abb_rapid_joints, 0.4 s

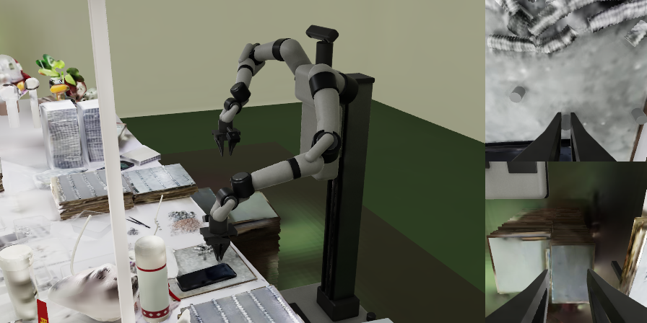R joints -54 73 -76 -141 -6 58 -56, 300 -179 161, 0 0 -100, 100 1 0, 32. L joints -25 42 -24 -78 -39 6 -76, 503 345 22, 0 0 -100, -100 1 0, 8. Camera 928 1692 845, -33 -88 -34, -94 35 0
T_ROB_R: MoveAbsJ [-54.2,72.8,-75.5,-141.5,-6.3,57.6,-56.4], vmax, fine, tool0;
T_ROB_R: g_MoveTo 31.7;
T_ROB_L: MoveAbsJ [-24.8,42.5,-24.3,-77.5,-38.9,5.6,-76.0], vmax, fine, tool0;
T_ROB_L: g_MoveTo 7.5;

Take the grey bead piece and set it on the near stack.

T_ROB_R: MoveAbsJ [-52.0,68.4,-70.1,-137.3,-3.2,55.5,-56.6], vmax, fine, tool0;
T_ROB_R: g_MoveTo 32.3;
T_ROB_L: MoveAbsJ [-25.3,46.7,-24.1,-84.5,-34.2,8.3,-79.5], vmax, fine, tool0;
T_ROB_L: g_MoveTo 4.5;
